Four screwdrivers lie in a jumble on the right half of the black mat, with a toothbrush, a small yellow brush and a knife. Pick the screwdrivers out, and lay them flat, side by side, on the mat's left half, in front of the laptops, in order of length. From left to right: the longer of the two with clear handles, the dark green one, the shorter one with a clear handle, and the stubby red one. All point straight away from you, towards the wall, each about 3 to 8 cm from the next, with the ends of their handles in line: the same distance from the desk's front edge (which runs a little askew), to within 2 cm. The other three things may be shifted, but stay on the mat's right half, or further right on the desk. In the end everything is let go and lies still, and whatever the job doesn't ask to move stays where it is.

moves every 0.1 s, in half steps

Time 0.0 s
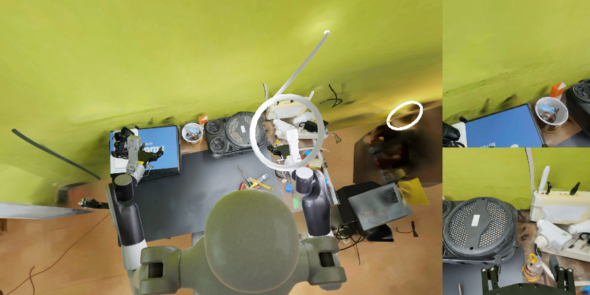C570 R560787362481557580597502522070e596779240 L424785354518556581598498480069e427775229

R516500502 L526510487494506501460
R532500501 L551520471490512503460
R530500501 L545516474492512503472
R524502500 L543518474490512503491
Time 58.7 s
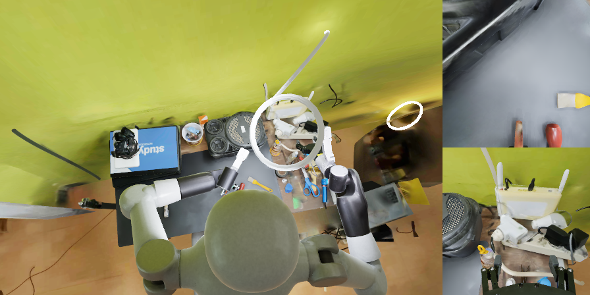C570 R590787363481557580597502522070e623761235 L508835324507599514589500455012e431750291

L500510504
L500506502
Le499492506
Le499492506
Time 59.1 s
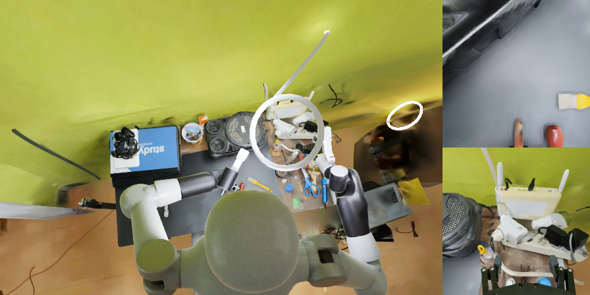C570 R590787363481557580597502522070e623761235 L508836324507599514589500455012e432750292

L499498506
L500498504
L500498504
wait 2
L500500502500500498521
L500500502500500498521
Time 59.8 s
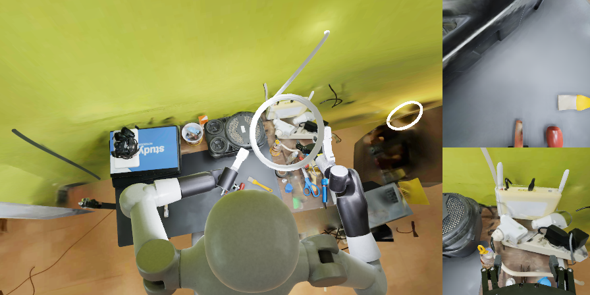C570 R590787363481557580597502522070e623761235 L508836325507599514589500455021e432750292

L498500502500498500517
hold
hold
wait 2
L500472500
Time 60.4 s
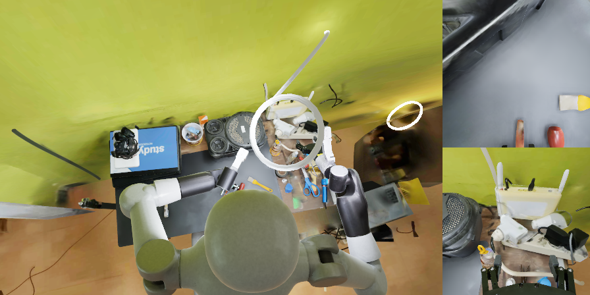C570 R590787363481557580597502522070e623761235 L507836324507599514590500456031e431749292

L502446500
L512434497506498497500
L523438490509496495500
L530466477506494497500e508480517
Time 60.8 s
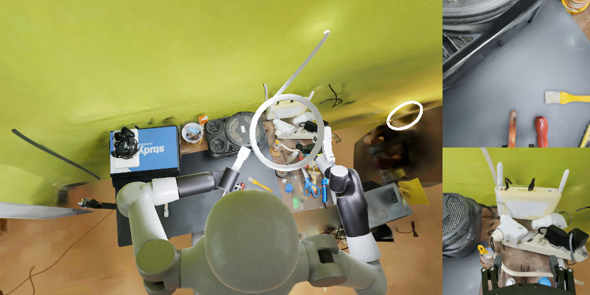C570 R590787363481557580597502522070e623761235 L510825322508598517591500459031e430747293

L532490479506494497500e518482520
L526500479506498499500
L518500486
L513506487500498500500
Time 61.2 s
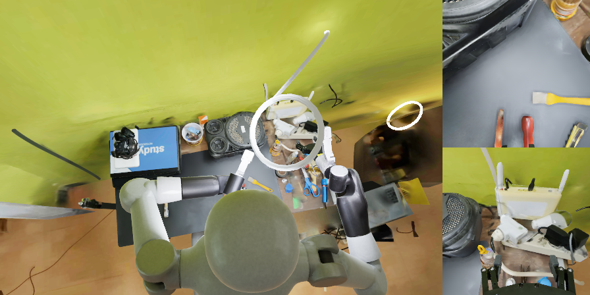C570 R590787363481557580597502522070e623761235 L515824319509597521592500461031e433745296

L511512487e514484516
L509514487e514480518
L506506497502500502500
L507508495
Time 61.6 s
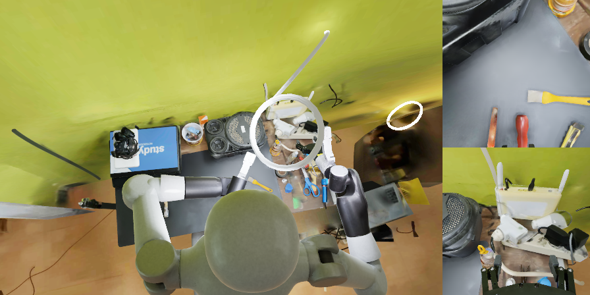C570 R590787363481557580597502522070e623761235 L517826318509597521593500463031e436743298

L509510493500498500500
L507510491e511488509
L503506492e509486511
hold
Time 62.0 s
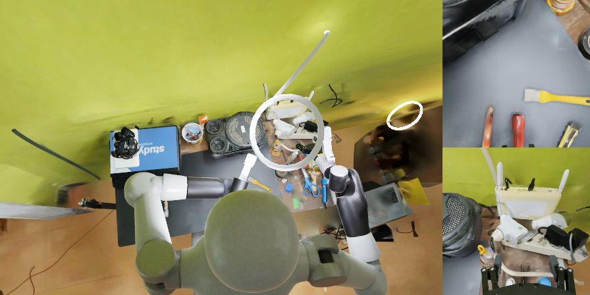C570 R590787363481557580597502522070e623761235 L518827316509597521593500464031e437742299

hold
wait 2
L502506504
L503510506
L505512507
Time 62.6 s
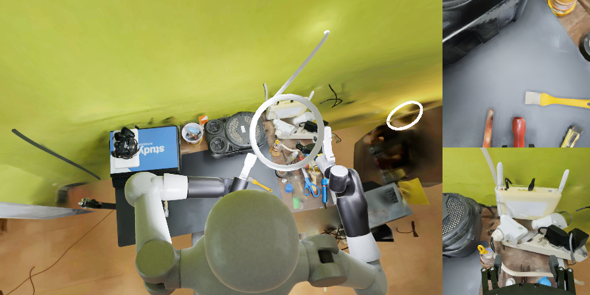C570 R590787363481557580597502522070e623761235 L519828317509597521593500464031e438742299

L506514503
L506516503500504500500e511492507
L504516502e511490507
L499508506
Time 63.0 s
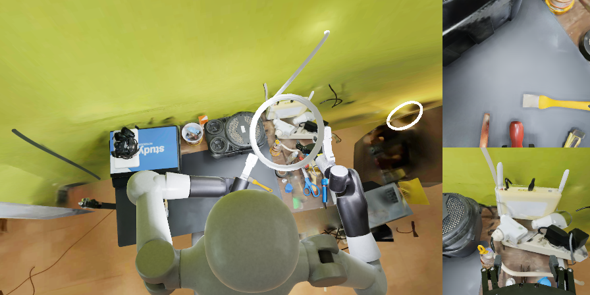C570 R590787363481557580597502522070e623761235 L520831318509597521592499462031e440742300

L500508504
L500512502
L500516500
L500518498
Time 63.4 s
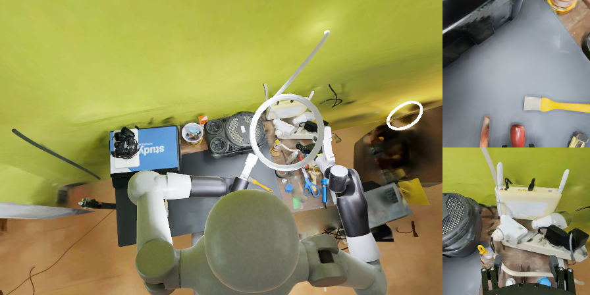C570 R590787363481557580597502522070e623761235 L520833319509597521592500462031e440742300

L500516498
L500516498
L500518498
L500516498
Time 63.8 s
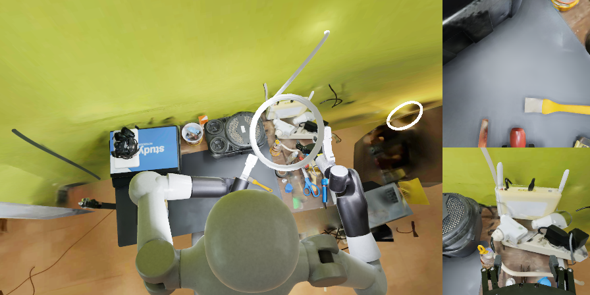C570 R590787363481557580597502522070e623761235 L520835319509597521592500462031e441743300

L500510498
L500504498
hold
hold
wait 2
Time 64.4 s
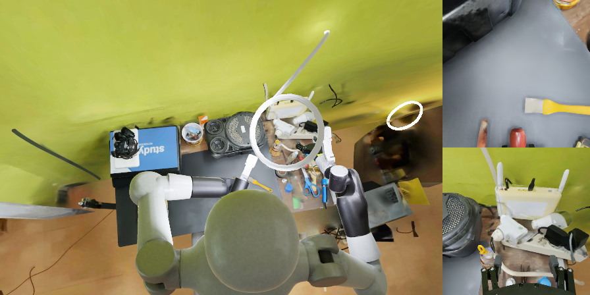C570 R590787363481557580597502522070e623761235 L520836319509597521593500462031e441743299

L500502498500500500468
L500502500500500500468
L500500500500500500480
L500500500500500500480
L500500500500500500480
L500470500
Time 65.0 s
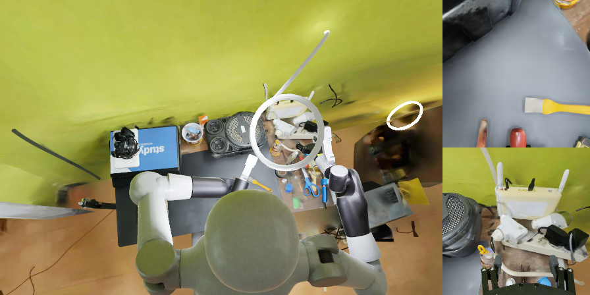C570 R590787363481557580597502522070e623761235 L520836318509597521593500462020e441743299

L498440500500502500490
L488430503506518497490
L472440501513532493490
L460464496515536493490
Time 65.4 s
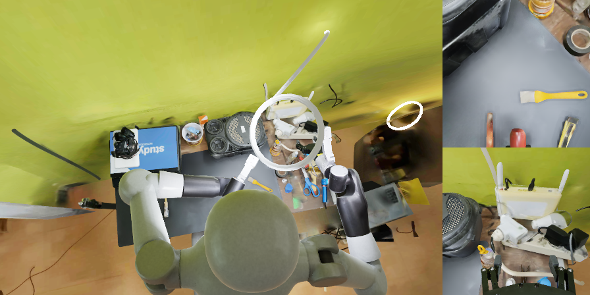C570 R590787363481557580597502522070e623761235 L518825318514596523587499451020e434737300

L459482492513534493490
L459494490511534493490
L459496492511534491490
L457498490509536493490
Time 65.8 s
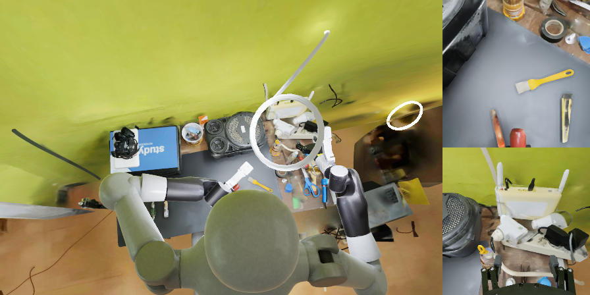C570 R590787363481557580597502522070e623761235 L511823316527592527571499430020e421731296

L455500489504536496490
L455500491502536500490
L454498493502536500490e458468476
L454498493502538500490e462470476
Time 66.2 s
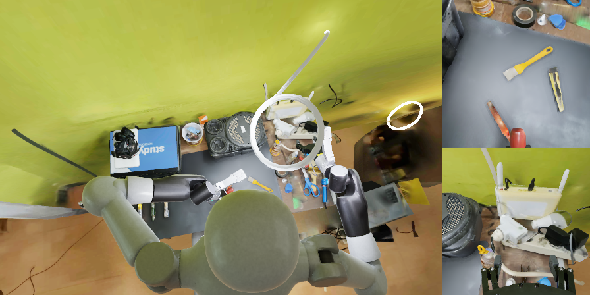C570 R590787363481557580597502522070e623761235 L504823313536591520549500413020e412725292

L455500491500536502490
L454500493500536504490
L454498497502538502490
L456498498502536504490
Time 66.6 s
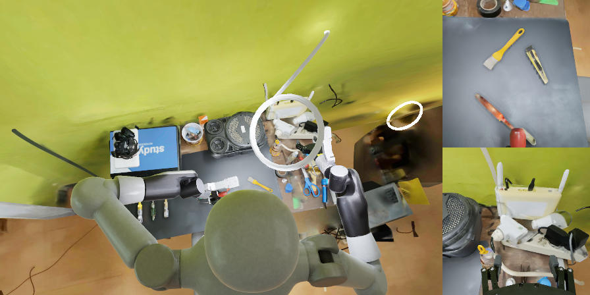C570 R590787363481557580597502522070e623761235 L495823310540591507519499402020e407717289

L456498496501536506490
L458498496501538506490e489480491
L458498498501536508490e489488491
L462498498501534510490
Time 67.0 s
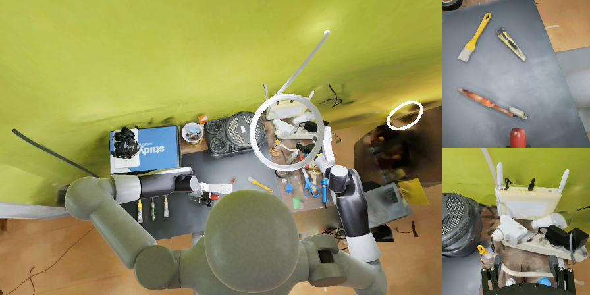C570 R590787363481557580597502522070e623761235 L486823307535593496491499400020e406712288

L462496496503536510490
L462498496503536512490e498488498
L460498494505536513490e494496495
L466498495505534509490
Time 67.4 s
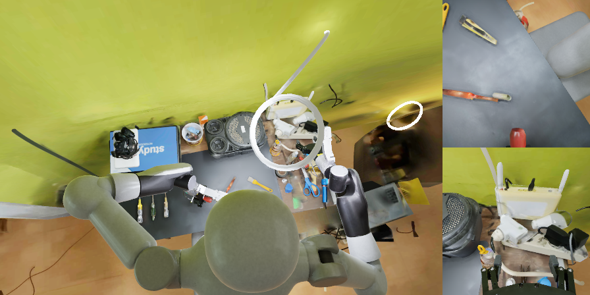C570 R590787363481557580597502522070e623761235 L478823306525596490465500407020e406709288

L465498490503536508490
L463498492503538506490e487498487
L461498492504538504490e478508478
L463498490500536500490
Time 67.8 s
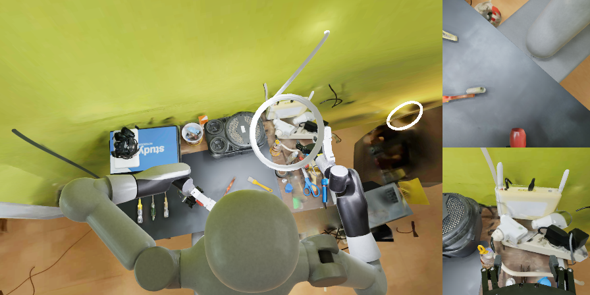C570 R590787363481557580597502522070e623761235 L471823303518597486439500420020e404708286

L465498490500538500490
L458498494502538500490e480508476
L459498492502538500490e475516469
L463500490500534498490
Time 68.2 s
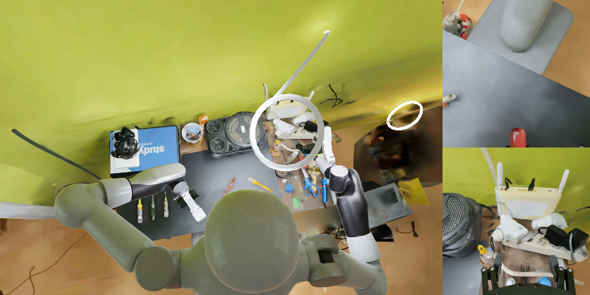C570 R590787363481557580597502522070e623761235 L463823301513597482419500441020e401709282

L465500490500536500490
L461500492500536502490
L460500494500538500490e481516474
L458506494500538500490e479526470
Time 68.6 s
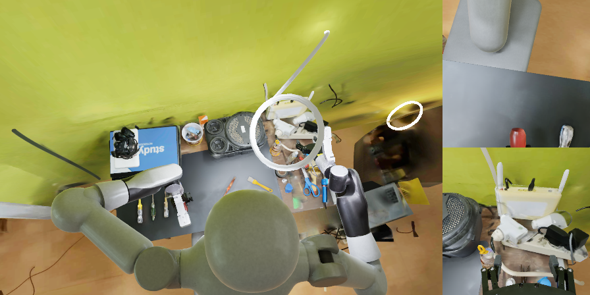C570 R590787363481557580597502522070e623761235 L455823299507597479407499464020e399709280

L463512488500534498490
L473524491500528500490
L481530494500518500490
L487530493498514500490e498526496
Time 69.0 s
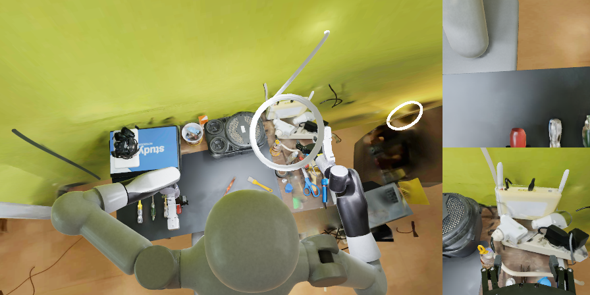C570 R590787363481557580597502522070e623761235 L449828297503597478401499485020e398713278

L490520495498508500490e495524491
L498516498
L502516500
L502516502
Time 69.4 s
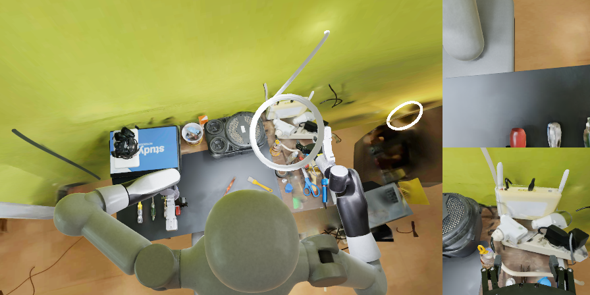C570 R590787363481557580597502522070e623761235 L448832297502597477401499487020e398716278

L502514502
L502514502
L502514502
L502512502
